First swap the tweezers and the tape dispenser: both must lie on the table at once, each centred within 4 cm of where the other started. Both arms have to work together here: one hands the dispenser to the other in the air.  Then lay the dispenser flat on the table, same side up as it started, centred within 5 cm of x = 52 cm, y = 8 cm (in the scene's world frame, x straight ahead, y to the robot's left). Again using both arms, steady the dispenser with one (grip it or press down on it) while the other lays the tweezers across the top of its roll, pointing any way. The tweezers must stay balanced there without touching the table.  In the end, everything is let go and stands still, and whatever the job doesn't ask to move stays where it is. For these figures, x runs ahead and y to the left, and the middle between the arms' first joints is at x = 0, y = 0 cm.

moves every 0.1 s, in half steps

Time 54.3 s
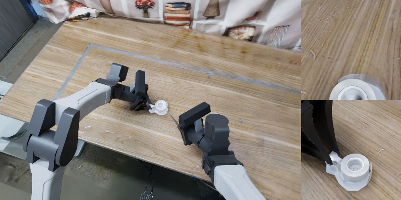C559 R527663321453550573584498555007 L502675347586550496499495400017

hold
hold
R493500514
R488502525
R475504548
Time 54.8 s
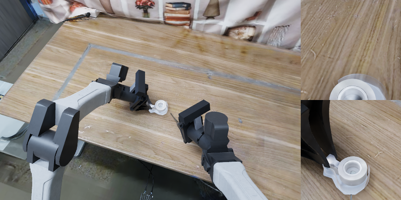C559 R527664324453549573584498555007 L502675347586550497499495400017

R464506564
R466506554
R458510551
R458514553494504502494
R462514554494506502494
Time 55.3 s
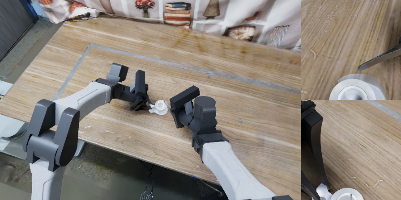C559 R520664338452547574582496557007 L502675347586550497499495400017

R463516548494506502494
R467516538492506501494
R472516532494506502494
R479514519492506499494
R483514507492506499494
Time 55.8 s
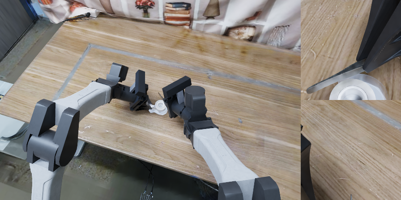C559 R516665347452548574583496556007 L502675347586551497499495400017

R488512499492504499494
R490512497494504502494
R490512495494504502494
R490512495494504502494
R490514495496504502494
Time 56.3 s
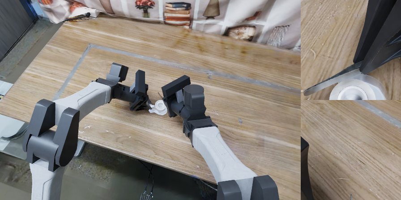C559 R516665347452549573583497556007 L502675347586551497499495400017

R490514495496504502494
R490520497
R492526497
R492524497
R492522499
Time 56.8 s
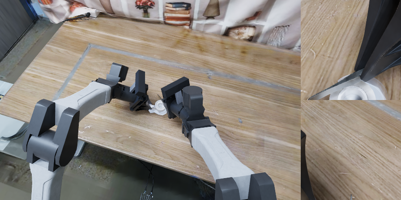C559 R515669347453550572583498556007 L502675347586551497499495400017

R492520499
R490520501
R490520501
R490520501
R492518501
